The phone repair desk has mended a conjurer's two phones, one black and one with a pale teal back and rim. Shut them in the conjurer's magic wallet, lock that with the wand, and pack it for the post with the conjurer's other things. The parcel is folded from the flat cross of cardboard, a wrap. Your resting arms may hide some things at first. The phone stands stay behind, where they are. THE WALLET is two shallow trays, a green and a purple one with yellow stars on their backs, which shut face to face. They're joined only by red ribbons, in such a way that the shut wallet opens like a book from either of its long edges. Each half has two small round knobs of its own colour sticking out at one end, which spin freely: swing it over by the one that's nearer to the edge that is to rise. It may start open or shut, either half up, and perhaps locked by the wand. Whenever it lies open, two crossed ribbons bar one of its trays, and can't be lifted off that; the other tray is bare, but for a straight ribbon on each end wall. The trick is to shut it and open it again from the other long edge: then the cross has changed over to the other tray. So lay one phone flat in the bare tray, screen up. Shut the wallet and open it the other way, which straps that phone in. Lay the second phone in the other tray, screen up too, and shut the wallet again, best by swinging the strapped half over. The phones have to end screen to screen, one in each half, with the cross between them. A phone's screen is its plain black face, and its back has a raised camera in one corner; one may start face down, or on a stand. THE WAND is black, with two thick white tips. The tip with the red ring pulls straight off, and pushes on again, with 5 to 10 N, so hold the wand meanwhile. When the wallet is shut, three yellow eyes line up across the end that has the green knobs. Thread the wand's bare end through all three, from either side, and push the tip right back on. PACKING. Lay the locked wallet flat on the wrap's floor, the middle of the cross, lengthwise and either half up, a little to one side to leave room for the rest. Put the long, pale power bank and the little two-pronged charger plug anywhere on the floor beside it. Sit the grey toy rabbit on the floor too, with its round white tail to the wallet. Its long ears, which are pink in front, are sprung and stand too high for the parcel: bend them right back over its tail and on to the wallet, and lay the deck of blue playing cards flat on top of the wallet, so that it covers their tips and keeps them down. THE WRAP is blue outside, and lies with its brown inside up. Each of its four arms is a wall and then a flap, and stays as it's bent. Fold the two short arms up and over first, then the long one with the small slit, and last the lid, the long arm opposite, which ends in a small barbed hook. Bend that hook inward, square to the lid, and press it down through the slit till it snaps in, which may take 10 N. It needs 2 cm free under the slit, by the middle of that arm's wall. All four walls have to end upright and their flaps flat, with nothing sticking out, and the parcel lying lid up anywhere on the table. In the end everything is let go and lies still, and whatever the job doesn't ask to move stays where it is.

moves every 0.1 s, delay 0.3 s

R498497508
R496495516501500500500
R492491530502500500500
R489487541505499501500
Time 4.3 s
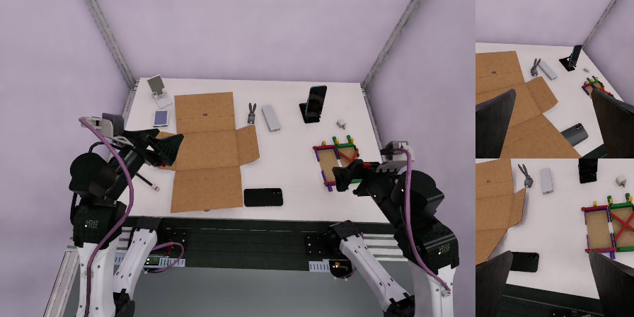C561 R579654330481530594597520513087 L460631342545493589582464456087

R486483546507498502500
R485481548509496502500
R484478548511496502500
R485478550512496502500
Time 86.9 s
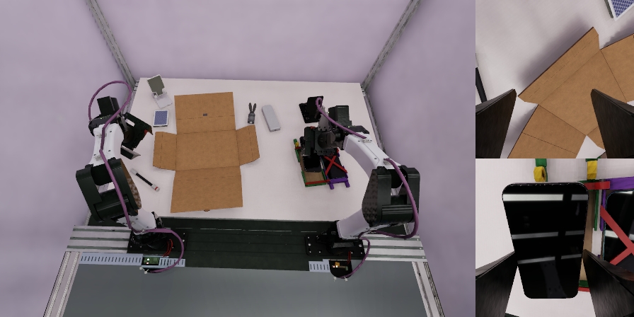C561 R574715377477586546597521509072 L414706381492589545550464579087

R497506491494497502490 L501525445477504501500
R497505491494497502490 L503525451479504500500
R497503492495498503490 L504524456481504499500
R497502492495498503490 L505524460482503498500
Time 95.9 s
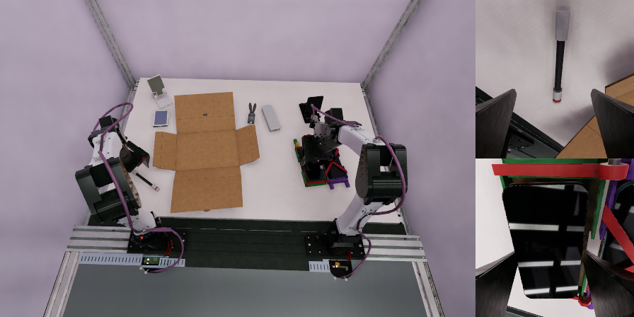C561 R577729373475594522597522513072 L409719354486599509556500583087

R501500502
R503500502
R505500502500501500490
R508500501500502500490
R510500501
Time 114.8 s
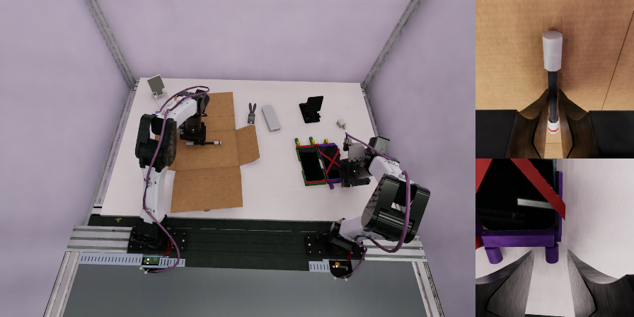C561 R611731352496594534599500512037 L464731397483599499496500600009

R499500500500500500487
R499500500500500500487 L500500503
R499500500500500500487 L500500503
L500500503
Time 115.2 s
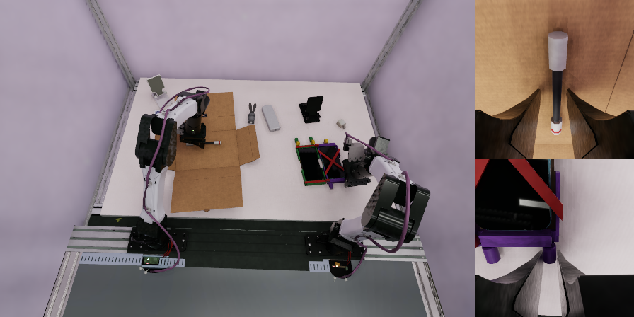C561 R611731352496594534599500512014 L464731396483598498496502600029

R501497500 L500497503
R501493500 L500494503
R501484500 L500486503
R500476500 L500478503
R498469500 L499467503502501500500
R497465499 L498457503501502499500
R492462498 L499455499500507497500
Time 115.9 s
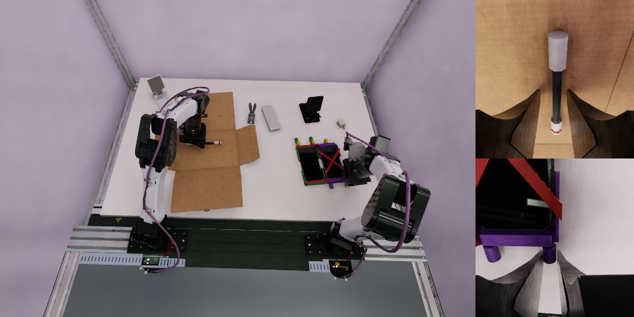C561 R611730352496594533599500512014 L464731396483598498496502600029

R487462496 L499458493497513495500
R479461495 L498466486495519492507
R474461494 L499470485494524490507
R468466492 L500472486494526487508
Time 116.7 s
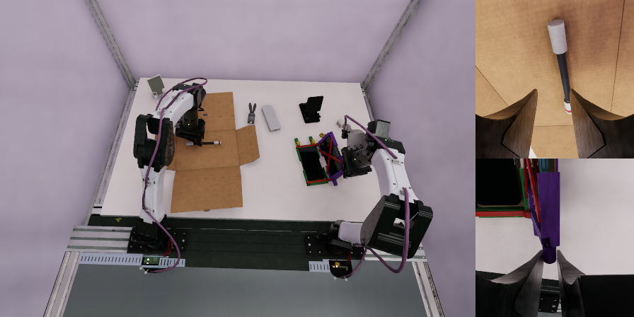C561 R601710352493594533599501516014 L464723393488599494517508598037

R462511492500506499490 L501471489500530483500
R466522493501506499490 L501471490501530483506
R470528495501506499490 L501471490501530483500
R481521500503506499490 L502473492502523486500
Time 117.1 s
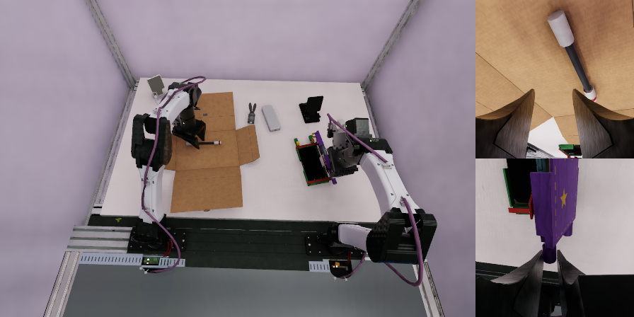C561 R589707350493594533599501517014 L464722390496599490539511592043

R487521502503506499490 L501472493503523486500
R491521503503505499490 L501472494504522485500
R494519503503505498490 L501473495504519487500
R497520504502504497490 L500473496505519486507
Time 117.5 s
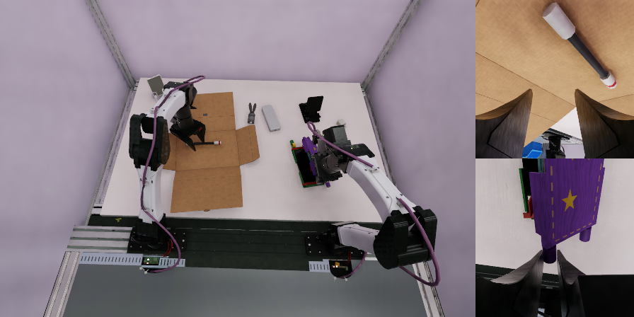C561 R577714347493595531599502516014 L463720387505599487563507578049

R499519504502504497490 L500473496505519486507
R500520504502504497490 L501473496505518486506
R501519503502504496490 L500473496505517486500
R502518503502504496490 L500474497506516487500
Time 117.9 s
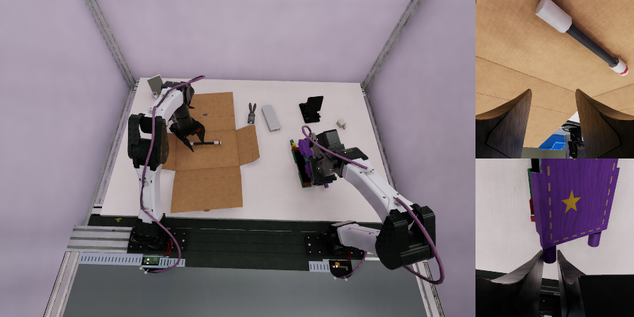C561 R574717346492594532599503515015 L462719386511598485575501566053

R503517504502504496490 L501474497506516487500
R504517504502504496490 L501475498506515487500
R505516504502504496490 L500474497507518485507
R506515503502504496490 L499474497508522483507
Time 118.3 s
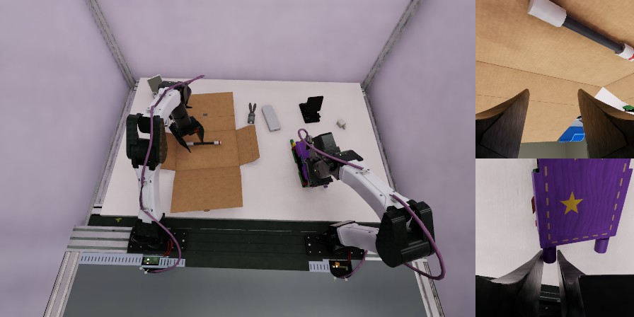C561 R572721346491594532599504516015 L461718385517597484584495554056

R506513503502504496490 L500475497508518485505
R507510502502504496490 L502476498507512488500
R507509502502504495490 L504477499505507491500
R507508502502504495490 L504478499504504493500
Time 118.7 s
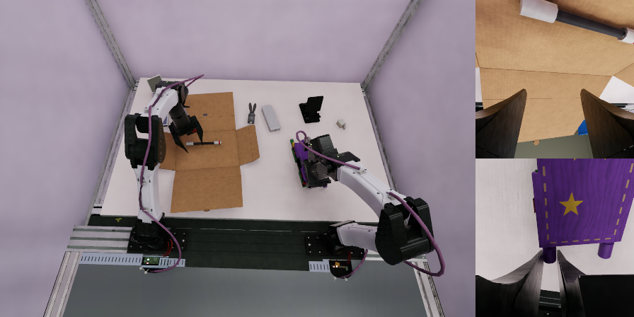C561 R571724346491594532599504515015 L460718384523596484590486541062

R507508502502504495490 L504479499504503493500
R507507502502504496490 L504479500504502494500
R508507502502504496490 L504479500504502494500
R507507502502503496490 L504479500504501494500
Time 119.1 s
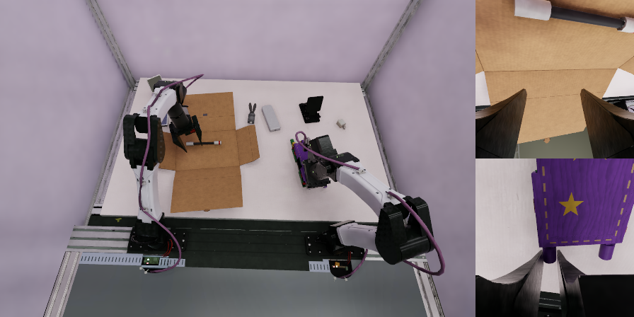C561 R571724346491594532599504515015 L460717384525595484592482534062

R507507502502503496490 L504479500504501494500
R507507502502504496490 L504479500504501494500
R507507502502503496490 L504479500504501494500
R507507502502503496490 L504479500504501494500
R507507502502503496490 L503480500503501495500
R508507502502504496490 L502486500502501496500
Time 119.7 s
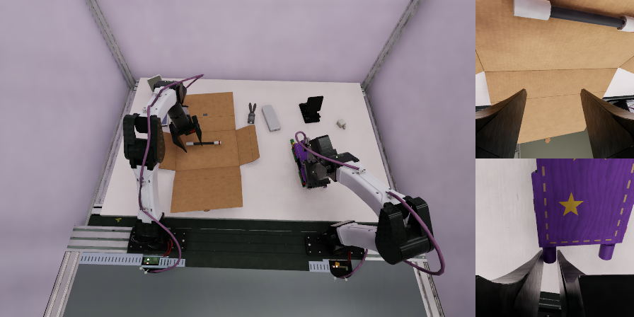C561 R571724346491594532599504515015 L460717384525595484592481534062

R508507502502503496490 L501493501
R507506502501503496490 L501498501
R507505502501503496490 L501499502
R507504502501503496490 L500499502
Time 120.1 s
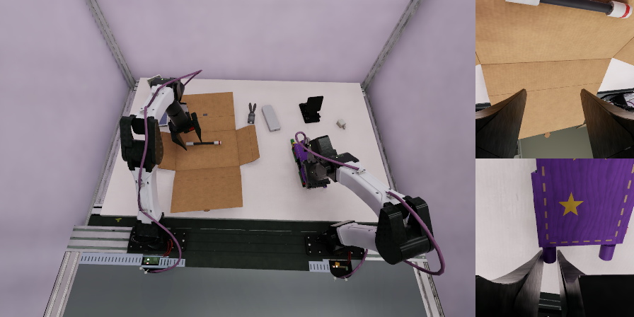C561 R571725346491594532599504515015 L460712383529595486592477533062

R507504502501503496490 L500499502
R507504502501503496490 L500499503
R507504502501503496490 L500499503
R507504502501503496490 L500499503
R507504502501503496490 L500499503
R507504502501503496490 L500499503
R506503501501502497490 L500500503
R505502501501501498490 L500501502
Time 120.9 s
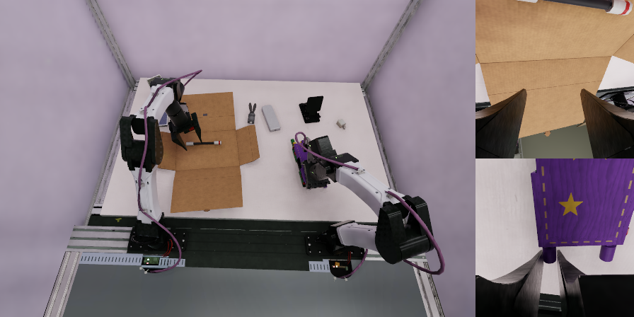C561 R571725347492594533599503514015 L461712383530594486592476532062

R503501500
R502500500
hold
R502500500
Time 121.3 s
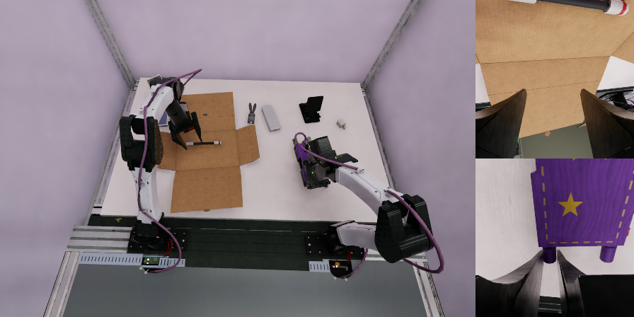C561 R572726347494594533599501513015 L461711383530594486592476532062

R503501496500500499490 L498501500502507496500
R504502492499500499490 L497501499504514492500
R506503482497499498490 L495501498506519489507
R509504472494498498490 L495501498508522487507
R511504464493497498490 L496502497509524487509
R511505458492496498490 L497502497509525486500
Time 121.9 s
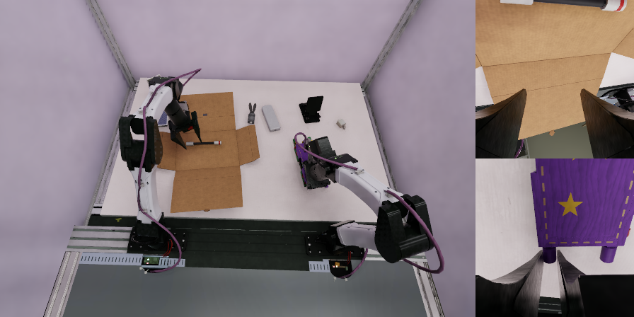C561 R572726347494594534599501513015 L460711384533594487592471526063

R511505455491495498490 L498503497510525486506
R511505454491494498490 L498504497510525485500
R510505453491494499490 L498505497511525485506
R510505453491493499490 L498506497512524485500
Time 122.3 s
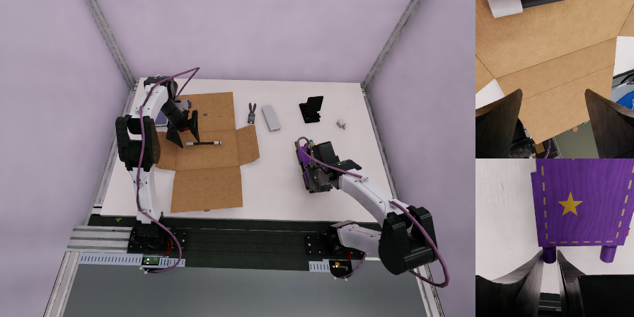C561 R574726342495593535599501513015 L458710384541591488591459503073

R509505453491493499490 L498508498512524485506
R508504454491493499490 L499509497513523485500
R506504459491493500490 L500510498513523485506
R505504464492493500490 L501511498514522484500
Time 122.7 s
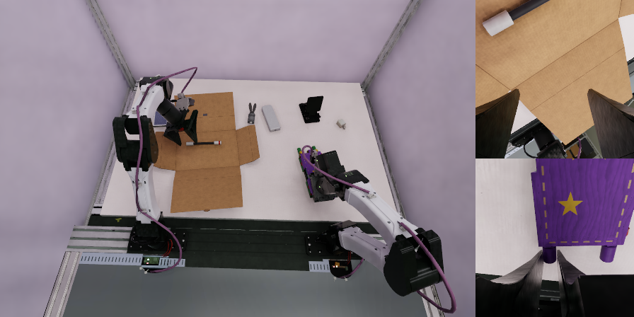C561 R577726334495593535599500514014 L456710385549586489583450477079

R502503474494494500490 L501510501516522484500
R500503482495494501490 L501511502516521484500
R498502487496495501490 L502510504518521485500
R497502491497495502490 L503511505518520485500
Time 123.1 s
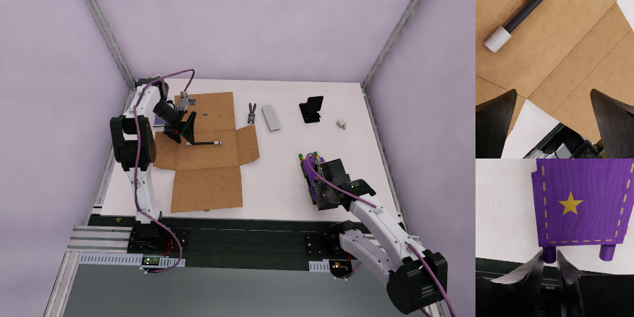C561 R579726328495593536599499517014 L455710386557581490570445454085

R497502491497495502490 L504512505519520485500
R497502491497495502490 L504512506519519485500
R497502491497495502490 L503512507520518485500
R497501491497496502490 L503511508521517485500
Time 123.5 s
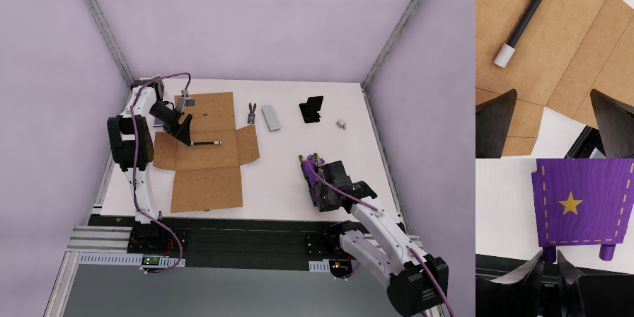C561 R579726327495593536598499517015 L454711387564576492555447435085

R497501491497496502490 L504512508521517485500
R497501492496497502490 L505511508521516485500
R497501493496497502490 L505510509522515485500
R497502493496497502490 L506511509522515485500
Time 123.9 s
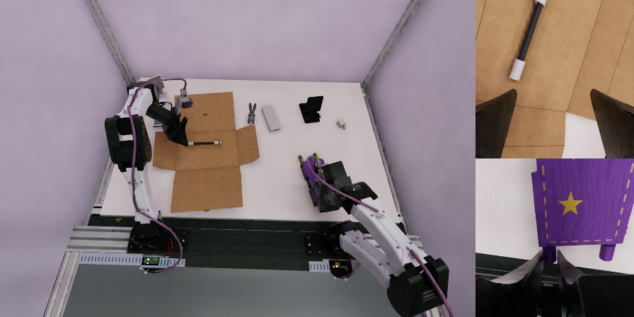C561 R579726326494593536598499519015 L453711390572570495535459416085

R496501493497497502490 L505511509522514486500
R496501493497497502490 L505511509523513486500
R496501493497497502490 L506515507518511488500
R497502493497497502490 L506518505514508490500
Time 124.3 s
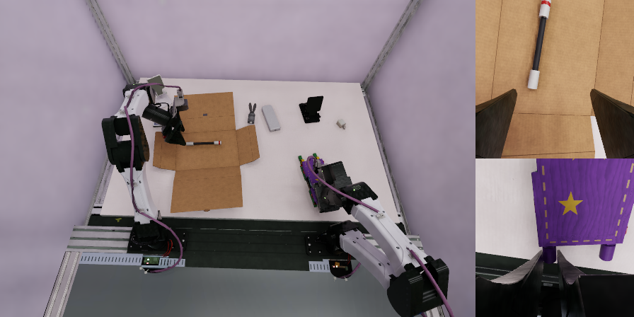C561 R579726326494593536598499519015 L452711393577563499520474405085

R497502493496497502490 L506519504510506491500
R497502493496497501490 L506521501506504493500
R497502493496497501490 L505521499502502494500
R496501493497497502490 L505520498500501495500
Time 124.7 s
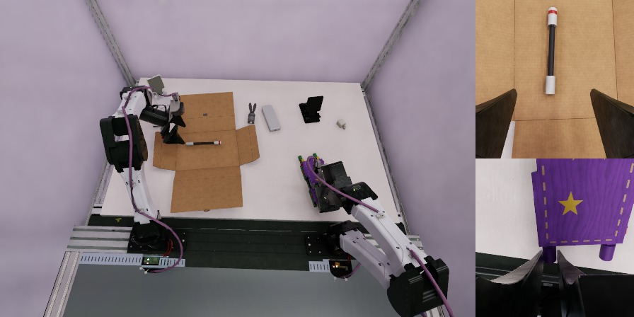C561 R579726326494593536598499519015 L452712397583556503506496400085

R497501493497497502490 L505518497498500495500
R496501493497497502490 L505516496497500495500
R497502493496497502490 L505515495496499495500
R497501493497497502490 L505514495495499495500
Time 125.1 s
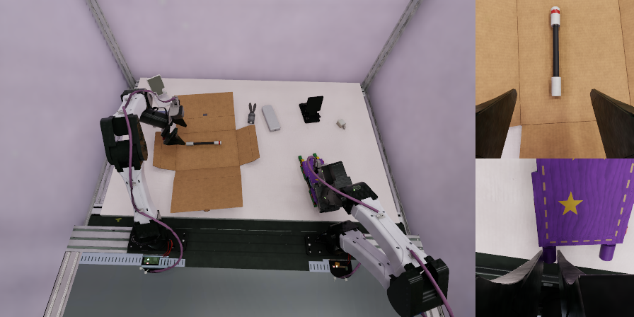C561 R579726326494593536598499519015 L452714398584555504503502400085

R497501493497497502490 L505514495495499495500
R496501493497497502490 L505513495495499496500
R497502493496497501490 L505513495495499496500
R497502493496497502490 L505512495495499496500
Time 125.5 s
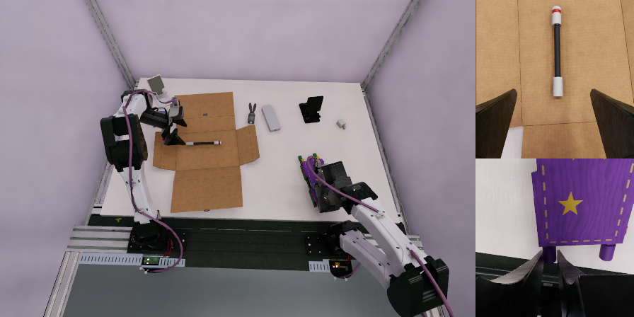C561 R579726326494593536598499519015 L452714398584554504503503400085

R497501493497497502490 L505512495495499496500
R497501493497497502490 L505512495495499496500
R496501493497497502490 L505512495495499496500
R497502493496497502490 L505512495495499496500
R497502493497497501490 L504512495496499496500
R497501493497497502490 L504508496497500497500
R496501493497497502490 L502503498
R497502493496497502490
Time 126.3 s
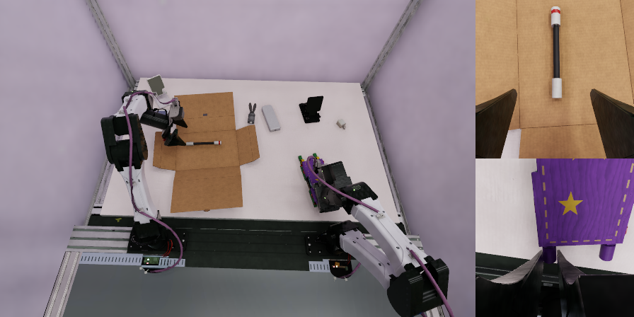C561 R579726326494593536598499519015 L453716398585553503503501400085

R497502493496497502490
R497501493497497502490
R496501493497497502490
R496501493497497502490
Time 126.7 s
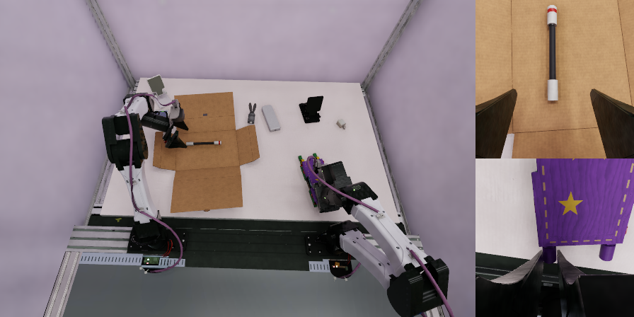C561 R579726326494593536598499519015 L453718397586551502503499400085

R497501493497497502490
R497502493496497502490
R497501493496497502490
R496501493497497502490
R496501493497497502490
R498501493497497501490 L502503500499499500493
R500502492496498501490 L505507500499499500493
R503502491496497500490 L506514500500498500460
R506503490496497500490 L507520501500497500463
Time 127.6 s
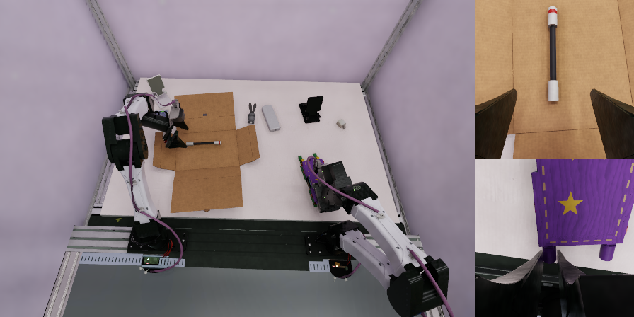C561 R579726326494593536598499519015 L453718397586551502503500400085

R508503489496496500490 L506522502500497500473
R509503488496496499490 L505518506
R507503488496496499490 L505512507
R507504488496496498490 L505512505
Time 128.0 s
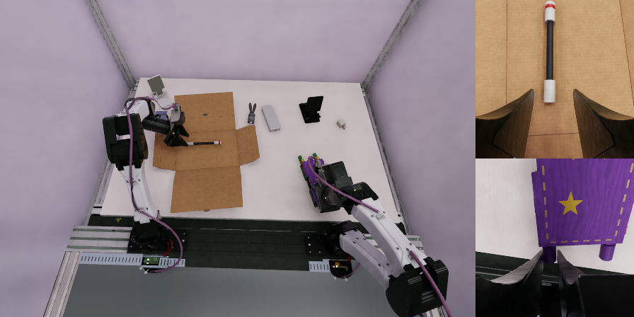C561 R580726326494593536598499520015 L454722396586551503505498400044

R508504488496497498490 L505513503
R508504489496498498490 L505512501
R507503489496498499490 L505511501
R506503490496498499490 L505509500
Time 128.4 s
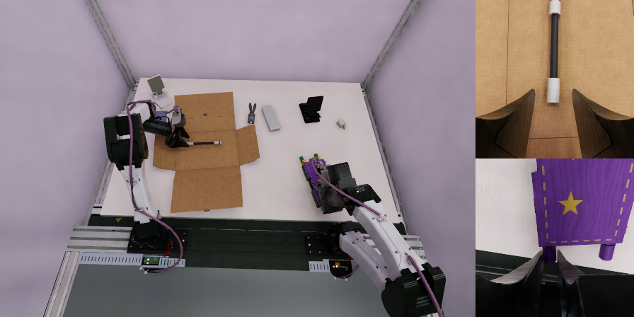C561 R582726326494593536598498521014 L454725397586551505506500400043

R502502492497498501490 L505507500
R499502494498498502490 L505505500
R497501496498498502490 L505504500
R496501497499498503490 L505503500
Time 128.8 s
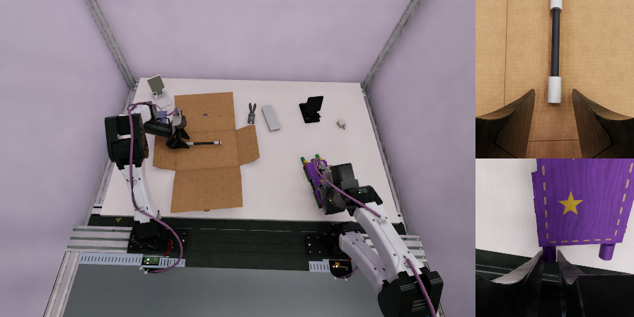C561 R584726325495593536597497523014 L454727397586551506506500400043

R496501497499498503490 L505503500
R496500497499498503490 L505503500
R496501497499498502490 L505503500
R496501497499498502490 L503503499
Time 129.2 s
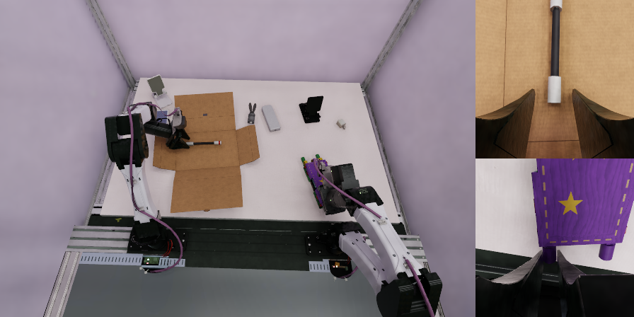C561 R584726325494593536597497523015 L454728397586551506506500400043

R496501497499498502490
R497501497499498502490
R497501497499498502490
R496501497498498502490
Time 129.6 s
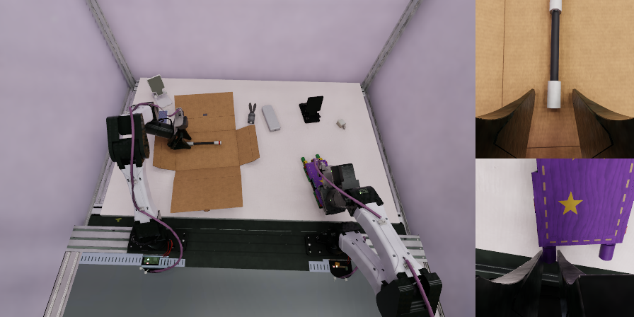C561 R584726325494593536597497523015 L455729397586551505506500400043

R496501497498498503490
R496501497499498503490
R496500497499498503490
R496500497499498502490
R497501497499498502490
R497501497499498502490
R497501497499498502490
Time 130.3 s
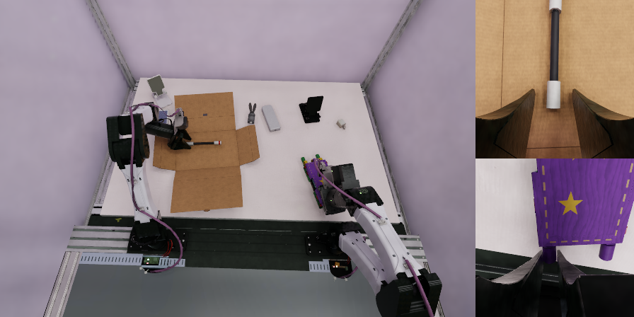C561 R584726325494593536597497523015 L455729397586551505506500400043

R496501497499498502490
R496501497498498502490
R496501497498498502490
R496501497498498502490
R496500497499498502490
R496500497500498502490
R497500498
R497500497499498502490
R497501497498498502490
R496501497498498502490
R496501497499498502490 L500499500500500500460
R497500498 L500499500500500500460
R498500499500499501490 L500494500500500500471
R499500499 L500488500500500500486
R499500499 L501475499500500500486
R500500500500500500490 L502461498500500500486
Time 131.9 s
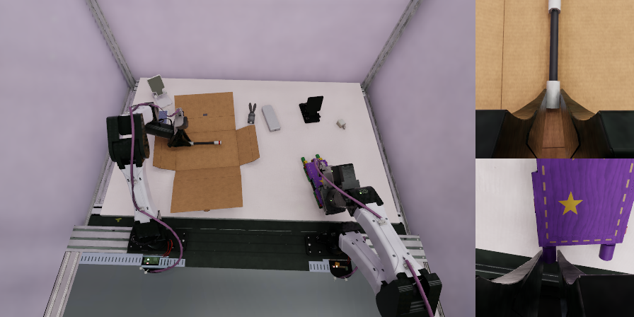C561 R584726325494593536597497523015 L455729397586551505506499400014

R499500500500499500523 L506448495500501501490
R499500500500499500523 L509436494502501503490
R500500500500500500521 L511436492503502503490
R499496500 L517441486502502505490
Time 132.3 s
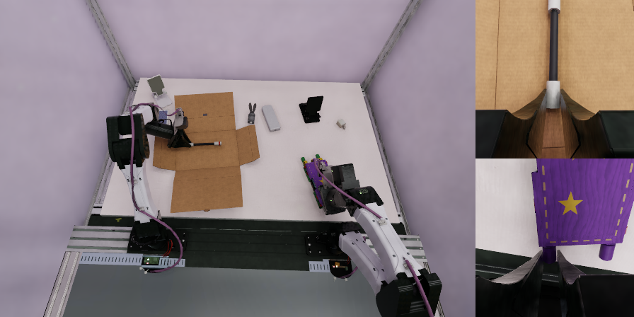C561 R584726325494593536597497523015 L455728395586550503506496400014

R498492500 L520449482500502507490
R498489500 L523454479498502509490
R498489500 L516466483498501509490
R497481500 L518471483498500511490
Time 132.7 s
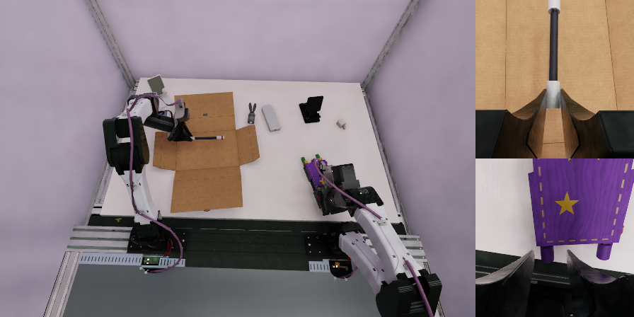C561 R585726325495593537597496522036 L460713393586551503504497400014

R497475499499501502500 L520475484499499512490
R498470499498502502500 L526474484500499514490
R498476498498502502500 L521478488502500512490
R497480496495504503500 L523481491503498512490
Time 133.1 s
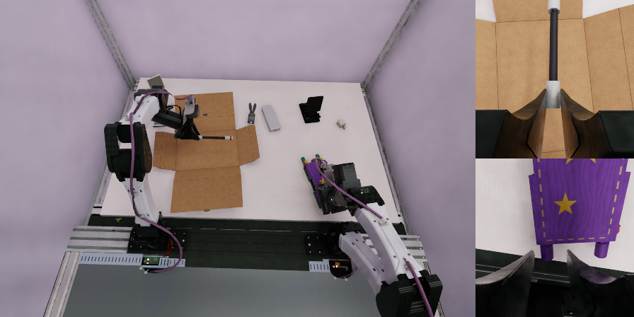C561 R585723326495592538597496522036 L469704388584555498501494400014

R496481496493506504500 L523486494504496512490
R495477498493508506500 L529486496506494512490
R495480499495507505500 L523486497507495510490
R494483500494509507507 L525486500508494508490
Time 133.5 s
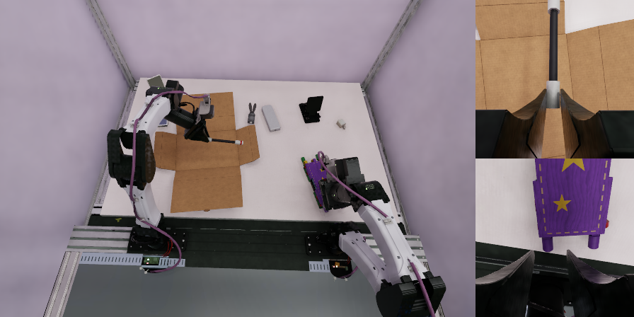C561 R584717327495592539598496521036 L478698382579561493498492400014

R492485500492510508507 L526488504509492506490
R491483504491513509505 L532490504509491506490
R491486503493510508500 L527489505509492505490
R490486503494511509505 L530487507511491502490
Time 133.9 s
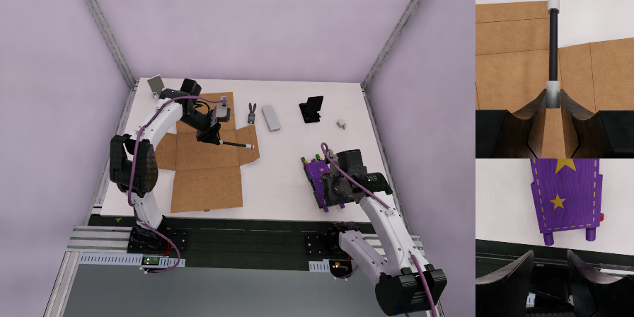C561 R585712328497593536599498514038 L488696377575566494499492400014

R490486503493512509505 L530488509511490500490
R490482507493514510500 L535489509512488499490
R490485506494511509500 L531487510512491499490
R490486505494511509500 L534487510512490497490
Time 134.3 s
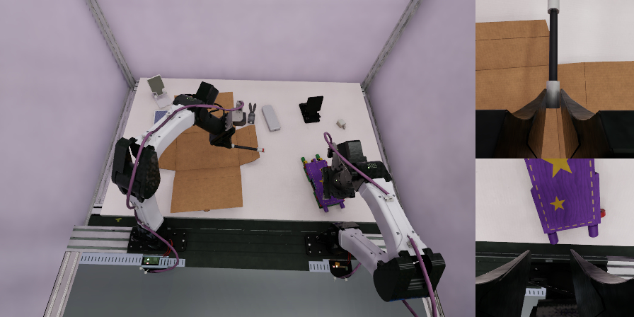C561 R584709331497596529600503501045 L500697374572570497503492400014

R490486504493512509500 L534486512512489495490
R490483508493514510500 L539488511512488493490
R491486506493511509500 L533486511512490494490
R491488505493511509508 L536485511512490492490
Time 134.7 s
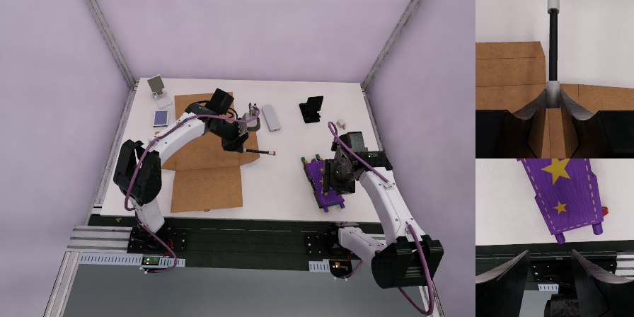C561 R583707334496597525599507489047 L510699370572570500506494400014

R491488506492512509508 L538486513512489490490
R491486509492514510506 L542491512511488489490
R492487507493511509500 L535490513510489490490
R492488507493512509505 L538494514510490490490
